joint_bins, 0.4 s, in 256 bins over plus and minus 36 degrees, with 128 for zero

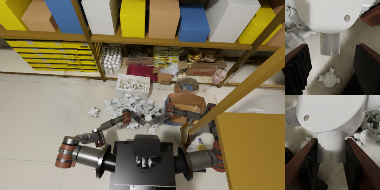R joints -40 68 22 -101 53 75 46, 342 -78 289, 10 38 -92, 58 -77 -26, 23. L joints -106 -96 144 -107 -19 90 -30, 340 6 296, 3 -49 -87, -69 -63 34, 43. Camera -89 23 1607, 47 0 -88, 3 -100 2

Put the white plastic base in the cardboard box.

128 128 128 128 128 128 128 0 122 132 129 120 122 135 121 147
